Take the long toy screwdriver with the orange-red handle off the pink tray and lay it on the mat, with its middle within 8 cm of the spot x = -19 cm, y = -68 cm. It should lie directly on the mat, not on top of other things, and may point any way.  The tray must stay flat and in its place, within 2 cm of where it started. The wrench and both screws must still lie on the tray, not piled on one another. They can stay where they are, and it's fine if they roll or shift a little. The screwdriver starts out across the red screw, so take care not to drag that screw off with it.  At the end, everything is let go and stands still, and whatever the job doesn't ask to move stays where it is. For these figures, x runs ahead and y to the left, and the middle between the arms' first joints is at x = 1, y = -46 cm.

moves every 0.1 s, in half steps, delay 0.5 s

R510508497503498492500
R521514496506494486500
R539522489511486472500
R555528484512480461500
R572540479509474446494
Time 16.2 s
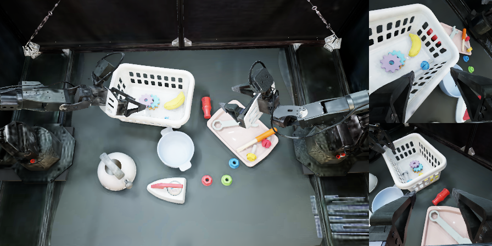C566 R527686352427545552561510578062 L463699353579555527557448436061

R582548477505470439494
R584542471495464436489
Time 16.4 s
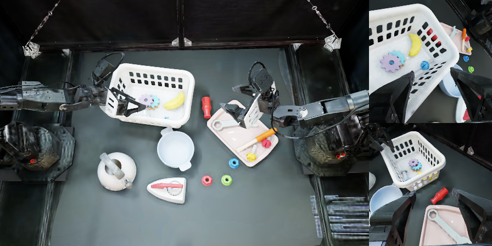C566 R528687352428546552561507579062 L463699353579555527557448436061

R581534469488460435492
R581536469477454436490
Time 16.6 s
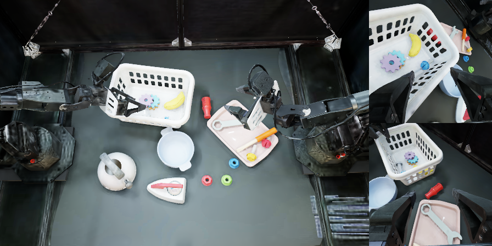C566 R532689352431551551558496582062 L463699353579555527557448436061

R581542469471448436493
R582554468465446448495
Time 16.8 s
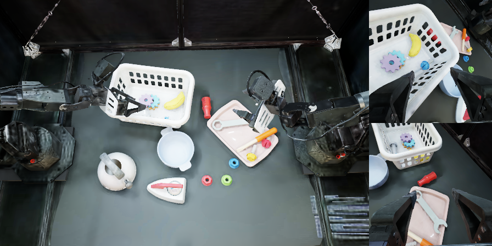C566 R539693351437562548547481586058 L463699353579555527557448436061

R581560466461444457500
R565554470464448473500
